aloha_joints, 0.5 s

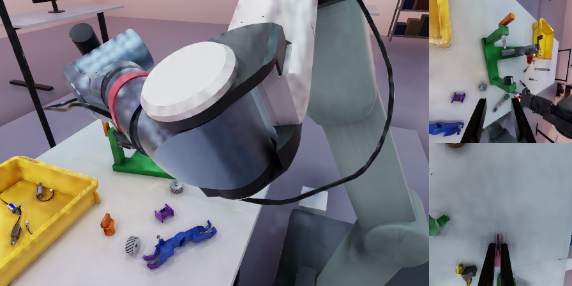R joints -49 -39 79 -118 -29 82 110, 138 -80 15, 1 3 -100, -96 28 0, 4. L joints -2 68 4 -128 84 59 57, 285 216 206, 25 -56 -79, 1 -82 58, 38. Camera -87 676 538, 33 -77 -54, -92 -39 -1
[-0.037, 1.183, 0.074, -2.239, 1.463, 1.024, 0.987, 0.83, -0.848, -0.683, 1.387, -2.063, -0.510, 1.429, 1.923, 0.09]

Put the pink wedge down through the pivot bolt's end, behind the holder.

[-0.037, 1.183, 0.074, -2.239, 1.463, 1.024, 0.987, 0.82, -0.859, -0.698, 1.373, -2.129, -0.522, 1.477, 1.942, 0.00]
